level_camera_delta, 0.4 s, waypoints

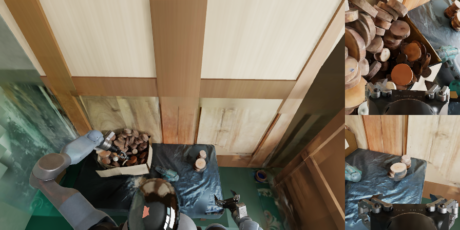R 290 1117 391, -18 57 80, 97 -3 25, 104. L -329 1132 642, 50 87 6, 66 -33 -67, 85. Camera 1296, -1 74 68, 100 1 0

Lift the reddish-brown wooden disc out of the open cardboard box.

L502517512488509503499
